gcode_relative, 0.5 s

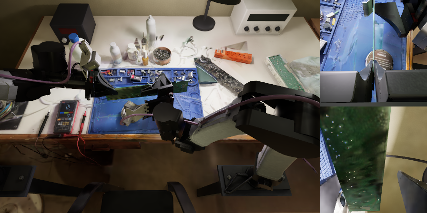R 291 -117 122, 94 31 -11, 12 1 99, 86. L 262 43 131, 12 -94 -33, -98 -17 13, 2. Camera -77 -108 628, 49 -1 -87, 0 -100 1

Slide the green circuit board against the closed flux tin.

T1 G91 G1 X-49.6 Y-16.9 Z7.2 A1.1 B0.6 C-0.5 S86.7
T2 G91 G1 X1.0 Y0.9 Z-1.1 A-0.1 B-0.3 C-0.2 S0.0
